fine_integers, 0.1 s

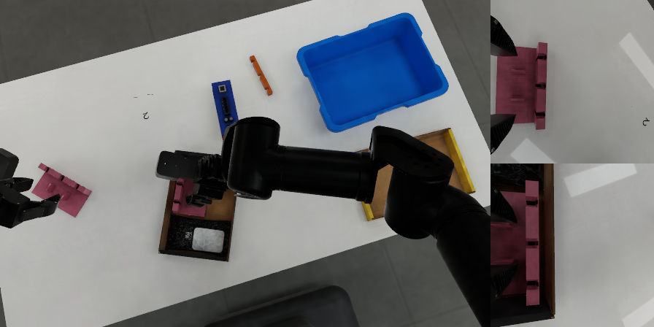R 422 99 31, 14 38 -92, 92 -40 -3, 45. L 497 418 77, 30 -30 -90, -70 -71 0, 66. Camera 209 37 1024, 23 -7 -97, -29 -96 0
42185,9915,3140,-23916,-15586,-4794,4488,49725,41848,7706,26942,-11115,6026,6575

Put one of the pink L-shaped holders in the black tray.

42122,10233,3208,-24147,-15860,-4143,3062,49718,41876,7728,26942,-11125,6030,6464
